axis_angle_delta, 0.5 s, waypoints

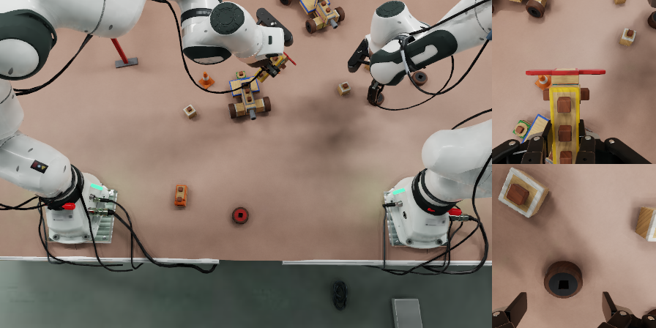R 353 -445 42, -14 -24 -96, 84 -55 1, 87. L 350 -54 192, 26 -29 -92, -75 -66 0, 31. Camera -264 -1 1123, 31 1 -95, 1 -100 0

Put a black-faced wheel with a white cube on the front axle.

right position: -0.1 0.3 -2.3; rotation: 0.99 0.05 -0.09 1.6; gripper: 8.8
left position: 0.0 0.0 0.0; gripper: 0.0
